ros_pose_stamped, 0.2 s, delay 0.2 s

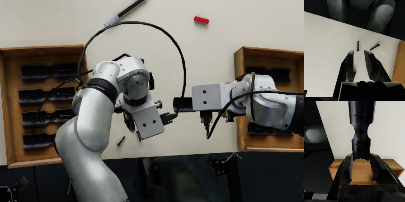R 255 -96 92, -1 -1 -100, 100 1 -1, 32. L 211 77 33, -54 -18 -82, -32 95 0, 22. Camera 161 223 847, 13 -21 -97, -2 -98 21
right_pose: {position: {x: 0.2554, y: -0.0962, z: 0.0921}, orientation: {x: 0.703, y: 0.712, z: -0.007, w: 0.001}}
right_gripper: {position: 0.0320}
left_pose: {position: {x: 0.2108, y: 0.0768, z: 0.0330}, orientation: {x: 0.153, y: -0.942, z: 0.050, w: 0.295}}
left_gripper: {position: 0.0218}

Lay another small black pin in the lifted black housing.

right_pose: {position: {x: 0.2557, y: -0.0961, z: 0.0924}, orientation: {x: 0.703, y: 0.712, z: -0.007, w: 0.001}}
right_gripper: {position: 0.0209}
left_pose: {position: {x: 0.1960, y: 0.0711, z: 0.0114}, orientation: {x: 0.139, y: -0.944, z: 0.043, w: 0.296}}
left_gripper: {position: 0.0167}
